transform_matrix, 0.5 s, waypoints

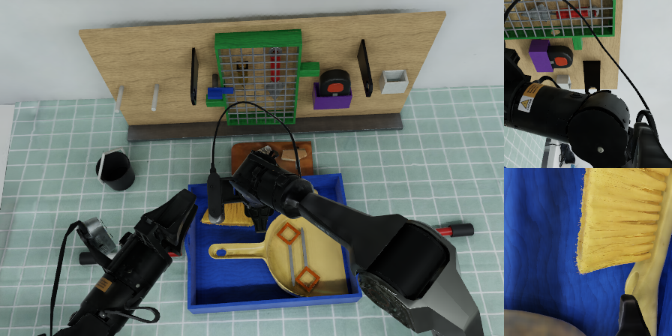R 345 9 56, 24 -1 -97, 97 6 24, 35. L 232 103 311, 85 -52 -9, 6 -9 99, 25. Camera 12 -9 858, 45 3 -89, 0 -100 -4
right matrix: -0.054 0.969 0.240 0.345 0.998 0.059 -0.014 0.009 -0.027 0.239 -0.971 0.056; gripper: 0.035
left matrix: 0.525 0.057 0.849 0.232 0.850 -0.087 -0.520 0.103 0.044 0.995 -0.094 0.311; gripper: 0.025

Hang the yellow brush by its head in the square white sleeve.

right matrix: -0.048 0.969 0.241 0.349 0.998 0.053 -0.014 0.009 -0.027 0.240 -0.970 0.024
left matrix: 0.525 0.058 0.849 0.232 0.850 -0.085 -0.520 0.102 0.042 0.995 -0.094 0.311; gripper: 0.026
